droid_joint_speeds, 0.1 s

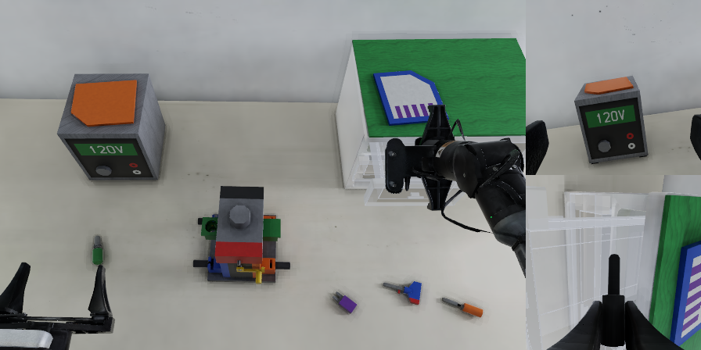R joints 5 88 -74 -3 45 -86, 407 -264 250, 58 1 -81, 81 4 58, 14. L joints 0 2 -1 7 1 1, 187 297 262, 100 1 6, 1 -99 -12, 99. Camera 4 4 865, 51 0 -86, 1 -100 0

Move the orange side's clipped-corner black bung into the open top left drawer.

[-0.06, 0.26, -0.16, 0.03, 0.11, -0.08, 1.00, 0.00, 0.00, 0.00, 0.00, 0.00, 0.00, 0.00]
